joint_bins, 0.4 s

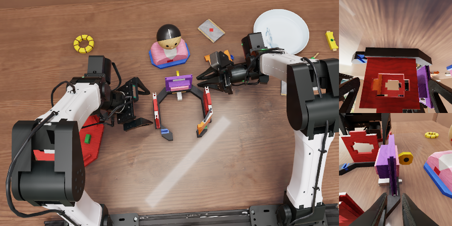R joints 5 133 82 -31 -73 -79, 404 -51 51, -1 95 -31, 100 0 -4, 21. L joints -5 104 60 -37 41 -101, 324 113 63, 6 -68 -73, 100 7 1, 92. Camera 30 52 850, 33 0 -94, -6 -100 -2

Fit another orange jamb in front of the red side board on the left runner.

114 107 120 72 150 80 229 132 129 129 121 129 133 255
